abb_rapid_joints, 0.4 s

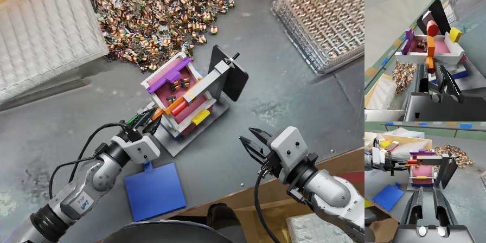R joints 10 -103 22 -41 71 -19 -1, 240 -120 179, 66 63 -40, 69 -72 0, 19. L joints -10 53 -31 -26 0 9 3, 298 64 116, 78 -59 -20, -56 -53 -64, 16. Camera 107 3 718, 28 0 -96, 2 -100 0
T_ROB_R: MoveAbsJ [10.3,-103.3,22.2,-41.4,71.5,-19.5,-1.1], vmax, fine, tool0;
T_ROB_R: g_MoveTo 18.8;
T_ROB_L: MoveAbsJ [-9.7,53.2,-31.2,-26.2,0.2,9.4,2.7], vmax, fine, tool0;
T_ROB_L: g_MoveTo 16.1;

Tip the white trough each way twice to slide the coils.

T_ROB_R: g_MoveTo 18.9;
T_ROB_L: MoveAbsJ [-9.5,53.2,-30.7,-26.1,6.5,8.8,3.1], vmax, fine, tool0;
T_ROB_L: g_MoveTo 0.0;
